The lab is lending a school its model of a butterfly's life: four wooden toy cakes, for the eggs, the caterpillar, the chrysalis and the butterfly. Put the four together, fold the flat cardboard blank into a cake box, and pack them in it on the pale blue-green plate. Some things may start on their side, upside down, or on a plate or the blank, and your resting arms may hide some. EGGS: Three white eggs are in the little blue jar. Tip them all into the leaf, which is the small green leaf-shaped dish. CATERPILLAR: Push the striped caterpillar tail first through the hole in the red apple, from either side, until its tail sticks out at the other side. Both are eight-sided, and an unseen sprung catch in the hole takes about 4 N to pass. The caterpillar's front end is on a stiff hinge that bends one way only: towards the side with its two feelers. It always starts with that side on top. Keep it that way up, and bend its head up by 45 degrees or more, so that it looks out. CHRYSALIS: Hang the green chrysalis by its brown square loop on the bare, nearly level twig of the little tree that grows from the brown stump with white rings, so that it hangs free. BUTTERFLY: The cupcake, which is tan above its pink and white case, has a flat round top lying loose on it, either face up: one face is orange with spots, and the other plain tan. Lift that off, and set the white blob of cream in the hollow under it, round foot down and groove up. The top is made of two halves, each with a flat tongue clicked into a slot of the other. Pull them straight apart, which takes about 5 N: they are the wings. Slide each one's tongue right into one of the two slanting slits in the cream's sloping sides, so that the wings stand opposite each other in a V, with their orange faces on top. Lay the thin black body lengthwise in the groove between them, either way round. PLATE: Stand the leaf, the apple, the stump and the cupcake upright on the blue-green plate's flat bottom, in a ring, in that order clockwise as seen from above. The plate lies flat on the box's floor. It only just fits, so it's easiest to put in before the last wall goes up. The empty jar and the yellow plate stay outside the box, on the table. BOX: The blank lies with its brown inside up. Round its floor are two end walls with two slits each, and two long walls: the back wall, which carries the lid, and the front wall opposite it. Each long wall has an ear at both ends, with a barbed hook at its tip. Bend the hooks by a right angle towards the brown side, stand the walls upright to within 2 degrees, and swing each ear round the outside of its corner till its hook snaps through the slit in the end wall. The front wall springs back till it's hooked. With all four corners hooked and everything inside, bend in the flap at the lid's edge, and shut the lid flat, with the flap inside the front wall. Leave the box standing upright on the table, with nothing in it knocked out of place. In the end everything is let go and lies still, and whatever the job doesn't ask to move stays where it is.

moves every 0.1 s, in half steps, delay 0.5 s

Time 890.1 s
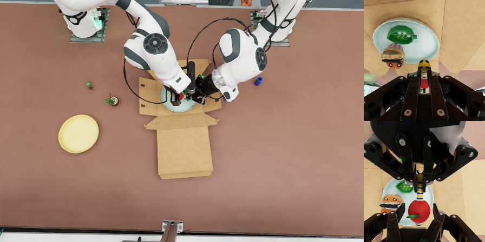C571 R495708353518598500498500400067e392590412 L505705352440580502497500400013e600579420

R415464519504530507494 L505500504
R413482523506540506494 L502500503
R408494523506550506491
R405500518506554506500
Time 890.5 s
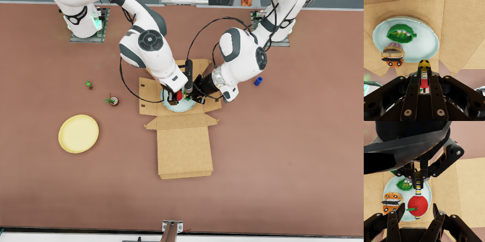C571 R488701351518598499493500400067e389586415 L505705352440580502497500400013e600579420

R403500512503556505494 L500522500
R404498509503556505500 L500546500
R406494508500556504494 L499566498
R407494510500556504500 L496584493
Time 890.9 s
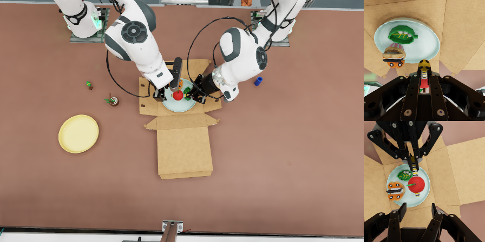C571 R478698353515599499477502403061e384580421 L506705353440580502497500400013e600578421

R408492509500554504493 L491594487
R408492509502554503500 L488600481
R408492509502556503493 L483594478
R409492506501556502500 L480586472495498503490
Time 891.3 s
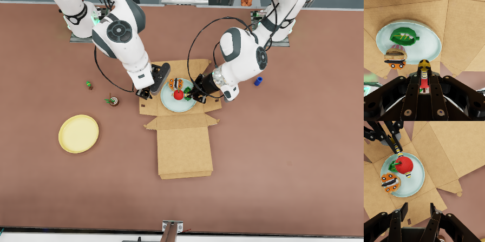C571 R462701355511599498447504415054e381574427 L507708355441581504496502400013e600580419

R409492506499556503494 L479562471495498503490
R412492507499556503500 L479542471495496503490
R412492507500556504494 L478524474494496490490
R414492507502554503500 L482516476493496474490
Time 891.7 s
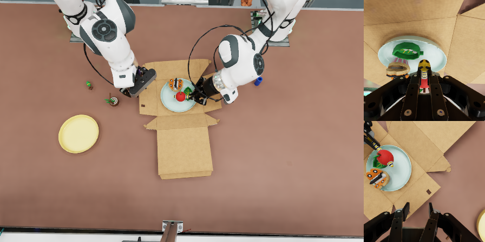C571 R449701356507600498428504430048e379571432 L509719356442581505495502400013e599583415

R418492505501554502494 L482514479493498459490
R425490505501548502500 L481510481492496458490
R441488505501540502500 L481504486493496467490
R452488503498532501500 L486508490494498473490
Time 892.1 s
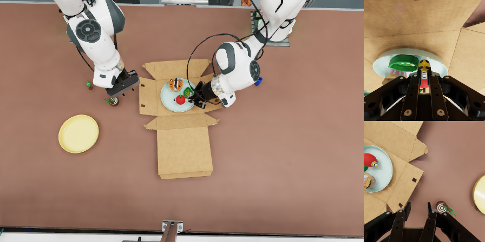C571 R433703358503600499410502457041e376568438 L508725355444583505495502400013e595587413

R463488502498528501500 L492510488497500476490
R468488502500524500500 L497512488498500478490
R474488500500522500500 L497514488499500479490
R477486498499518498500 L494514487499500484490
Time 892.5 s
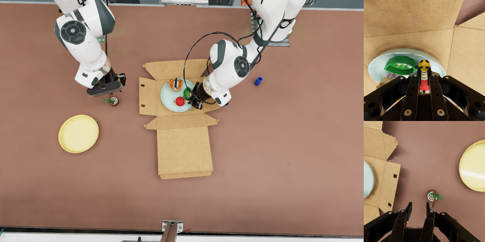C571 R423704358501600500403501477036e375567441 L507725354460592502496501400013e589587417

R482486497500516500500 L492514488497500485490
R487486499497512499500 L490516488498500489490
R494484499497508499500 L490516488497500476490
R499484498 L489518486496502464490
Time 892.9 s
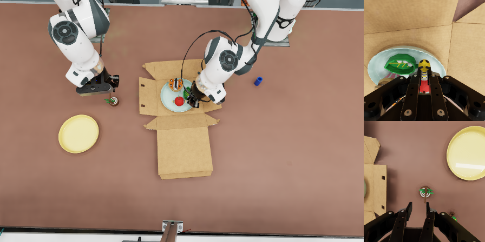C571 R417704359500600501401500490036e374566442 L507724354471596502496500400013e584587422

R501484497 L486518485496502453490
R502484496 L476520482494502449490
R502484496 L473524480493502448490
R502486496 L473530477493504448490
